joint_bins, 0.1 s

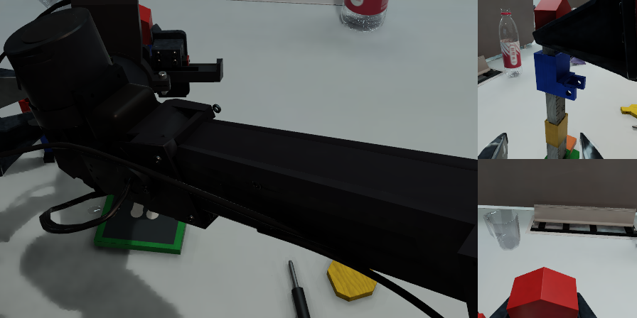R joints 57 123 99 3 51 16, 437 106 222, 96 7 -26, 8 -100 0, 38. L joints 7 106 42 60 70 5, 404 189 167, 46 -89 -3, -89 -46 1, 48. Camera -31 -29 623, 63 5 -77, 7 -100 0

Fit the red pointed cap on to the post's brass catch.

129 134 139 116 136 136 0 128 128 128 128 128 128 142
